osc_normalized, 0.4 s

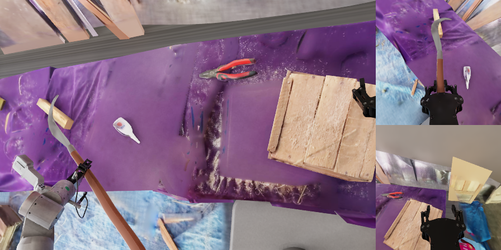R 472 -223 216, 82 11 -57, 14 -99 0, 70. L 266 574 108, 36 41 -84, 83 -55 9, 26. Camera 302 -195 849, 13 49 -86, 8 -87 -48

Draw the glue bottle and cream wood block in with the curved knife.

[0.000, 0.000, 0.000, 0.000, 0.000, 0.000, -1.00, 0.241, 0.545, 0.002, 0.000, 0.008, 0.138, 1.00]
